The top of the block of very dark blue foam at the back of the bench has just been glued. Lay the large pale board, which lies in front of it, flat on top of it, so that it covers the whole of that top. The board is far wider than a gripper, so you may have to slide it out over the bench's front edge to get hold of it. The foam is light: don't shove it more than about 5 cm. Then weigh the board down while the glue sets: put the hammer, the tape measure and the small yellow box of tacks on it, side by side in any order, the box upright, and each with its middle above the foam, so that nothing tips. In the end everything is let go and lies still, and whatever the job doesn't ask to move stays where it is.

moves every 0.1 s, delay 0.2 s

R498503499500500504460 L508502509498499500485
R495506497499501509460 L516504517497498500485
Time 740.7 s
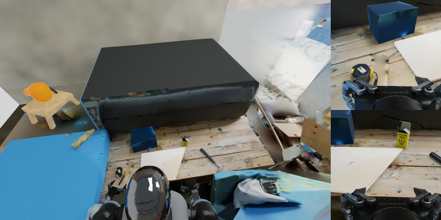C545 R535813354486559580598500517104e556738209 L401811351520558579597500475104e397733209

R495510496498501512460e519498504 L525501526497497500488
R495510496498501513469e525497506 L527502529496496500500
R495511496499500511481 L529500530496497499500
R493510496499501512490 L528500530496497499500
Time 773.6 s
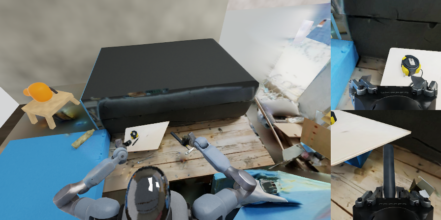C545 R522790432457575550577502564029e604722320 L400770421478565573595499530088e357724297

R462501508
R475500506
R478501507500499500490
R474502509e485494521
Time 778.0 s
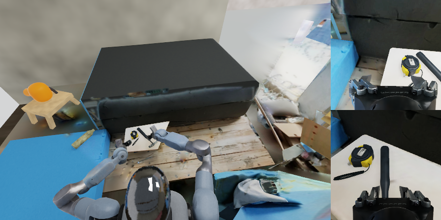C545 R452787447454575548573502568045e555703360 L400770421478565573595499530088e357724297

R510492495e511486499
R503497497e502490501
R500501497
R500503498
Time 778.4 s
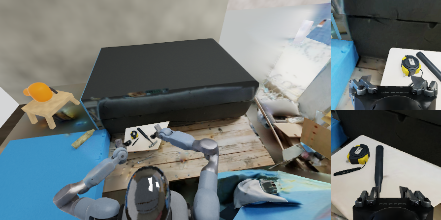C545 R458782445454575548573502568045e563698359 L400770421478565573595499530088e357724297

R500503499
R501502499
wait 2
R513503498501505500540
R525504497501509500540
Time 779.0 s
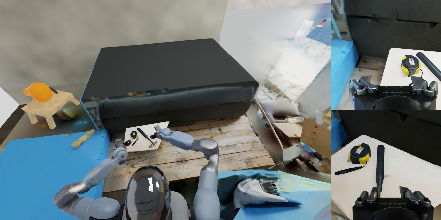C545 R458783445454575547573502569045e564698359 L400770421478565573595499530088e357724297

R532506494501511501535
R532504493502512501516
R533505491501512501506e522502490
R517503493500506501500e512497495
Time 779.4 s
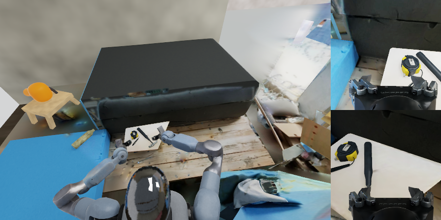C545 R471784444463574556583499556089e570699356 L400770421478565573595499530088e357724297

R519503495501507500500
R529502496502511501500
R536506493502513501500
R520504494501507500500
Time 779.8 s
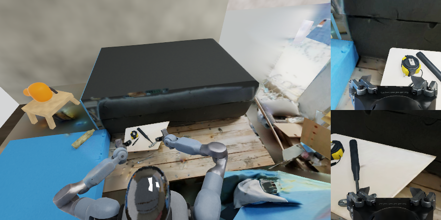C545 R481786443470572562590500544090e577700353 L400770421478565573595499530088e357724297

R517505494500506501500
R527507496501510501500
R537511495502513500500e516518485
R520507494501508501500e510515490
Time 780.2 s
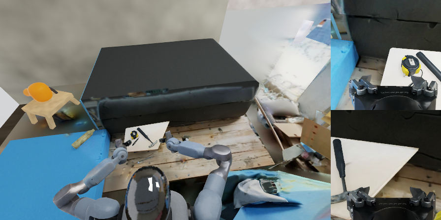C545 R493788441479571567595499531090e582703349 L400770421478565573595499530088e357724297

R518509494501507501500
R526510497502510501500
R534516494501512501500
R522511495500508500500
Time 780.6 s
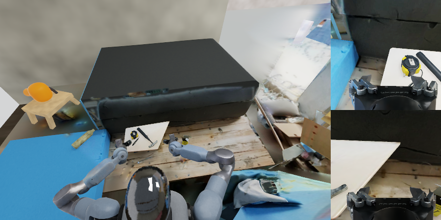C545 R503792440488569572598499518090e586708345 L400770421478565573595499530088e357724297

R520513496501507500500e504514491
R524516497502509501500e504518489
R532524494501512501500
R521515497501508500500
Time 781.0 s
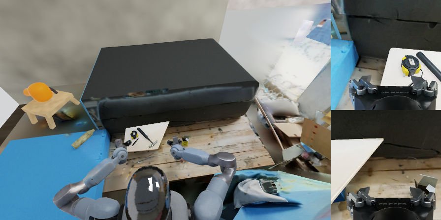C545 R514799438498567574600500503090e588713342 L400770421478565573595499530088e357724297

R520515498501507500500
R525519498501509500500
R531526496501511500500
R521517498501507500500
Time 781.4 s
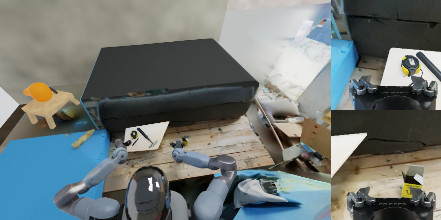C545 R522805437505566575600501492090e589717339 L400770421478565573595499530088e357724297

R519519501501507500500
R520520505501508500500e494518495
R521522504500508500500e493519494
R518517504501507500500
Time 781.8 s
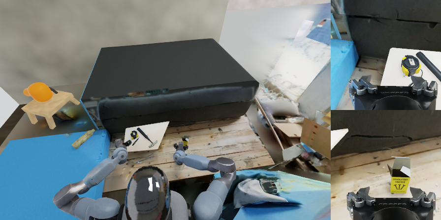C545 R530813437513565575598501481090e588722337 L400770421478565573595499530088e357724297

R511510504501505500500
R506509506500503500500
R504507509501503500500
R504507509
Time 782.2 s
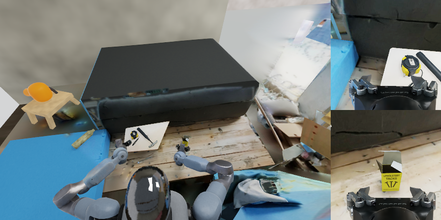C545 R535818439519565574597501475090e585726337 L400770421478565573595499530088e357724297

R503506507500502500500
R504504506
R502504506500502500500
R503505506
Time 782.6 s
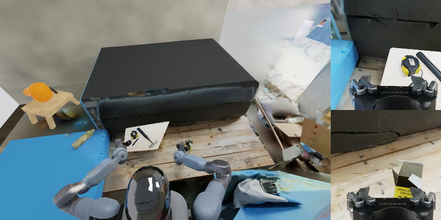C545 R536820442521564574596501472090e583728338 L400770421478565573595499530088e357724297

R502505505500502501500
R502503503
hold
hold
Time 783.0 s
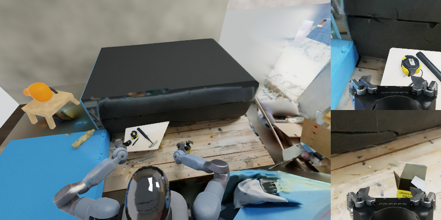C545 R537822443522564573595501470090e581729338 L400770421478565573595499530088e357724297

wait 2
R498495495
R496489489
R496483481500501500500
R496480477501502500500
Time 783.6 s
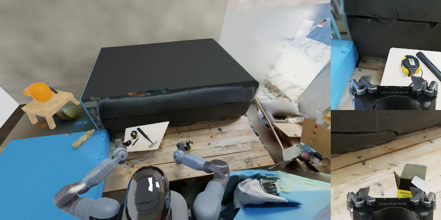C545 R537821441522565573595502469090e582728338 L400770421478565573595499530088e357724297

R502491480501505500500
R507503486500507500500
R511509490500507500500
R509508493500506500500e497510495
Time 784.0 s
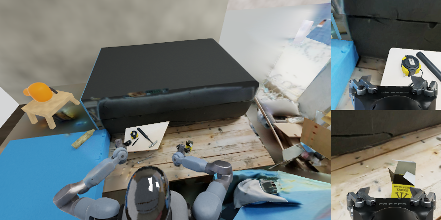C545 R538817433528564572593502463090e585728336 L400770421478565573595499530088e357724297

R508505495500504499500e498508496
R505504496500503500500
R506503497500504500500
R507504497500504500500
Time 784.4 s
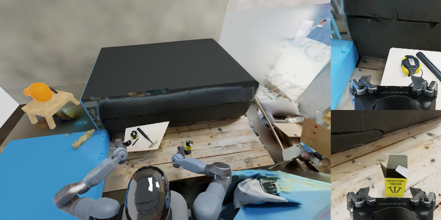C545 R540820431532564570590502457090e584731335 L400770421478565573595499530088e357724297

R506504496500503500500
R507504496500503499500
R506503497500503499500
R503502499
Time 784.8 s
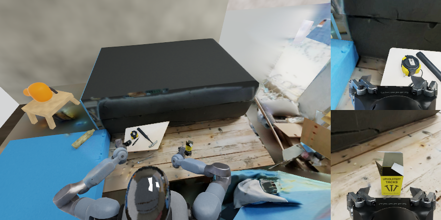C545 R543821429535564568588502453090e583732334 L400770421478565573595499530088e357724297

hold
hold
hold
hold
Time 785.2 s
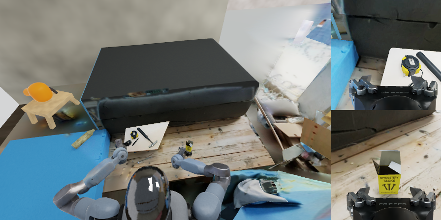C545 R543822429536564568588501452090e582733334 L400770421478565573595499530088e357724297

R505506509
R509514517500499500500
R514521522
R517523523500499500500
R514518518
R513513513
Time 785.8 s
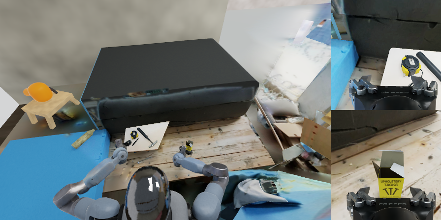C545 R546829438534564569589503454090e580734335 L400770421478565573595499530088e357724297

R505507507500499500460
R502503503500499500460
R501502500500500500460
R500501500500500500460
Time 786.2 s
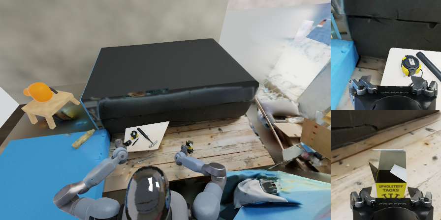C545 R549832441534564569589502454062e578735336 L400770421478565573595499530088e357724297

R501501500500500500460
R501502500499500500460
R501490500499500500460
R501478500
